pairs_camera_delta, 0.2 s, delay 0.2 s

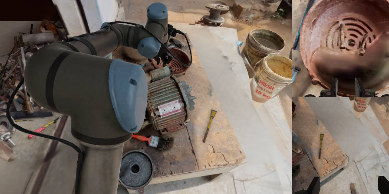R 339 101 344, 20 11 97, 91 34 -22, 87. L 79 -171 941, 14 43 89, 86 39 -33, 30. Camera 781, 0 -56 -83

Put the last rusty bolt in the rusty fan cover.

L: position x=-13 y=+6 z=-29 rotation rx=+0.8 ry=-0.1 rz=+0.3 grip=-1
